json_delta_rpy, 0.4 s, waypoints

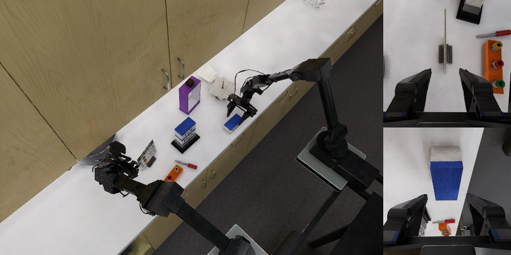R 406 -214 69, -2 41 -91, -100 -2 1, 63. L 549 287 129, 10 -70 -71, -97 -24 9, 46. Camera 29 487 1264, 35 -37 -86, -71 -70 1

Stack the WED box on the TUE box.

{"right": {"position": {"x": -0.6, "y": -4.3, "z": -41.9}, "rotation": {"roll": 0.0, "pitch": 0.0, "yaw": -1.0}, "grip": 0.99}, "left": {"position": {"x": 0.2, "y": -0.2, "z": -0.2}, "rotation": {"roll": -0.1, "pitch": 0.1, "yaw": 0.0}}}
